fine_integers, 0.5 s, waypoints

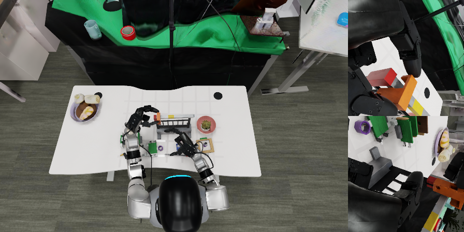R 278 27 161, -8 97 -22, 95 15 29, 103, tips -12 26 125, -9 147 124, -44 50 62. L 392 70 244, -5 -98 -20, -98 9 -20, 42, tips -16 -61 127, -16 -114 126, -52 -47 58. Camera 1 3 1077, 42 -2 -91, -8 -100 -2
27828,2744,16137,-11091,-16502,-12316,10300,-1231,2573,12500,-887,14650,12359,-4376,5049,6204,39210,6983,24411,11894,-15388,12073,4188,-1582,-6144,12692,-1648,-11431,12605,-5159,-4746,5837

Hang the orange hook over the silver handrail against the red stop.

27832,2719,16116,-11070,-16493,-12315,10300,-1231,2573,12500,-887,14650,12359,-4376,5049,6204,39404,7135,24211,11846,-15309,12085,2786,-1581,-6149,12690,-1656,-11458,12608,-5159,-4746,5837
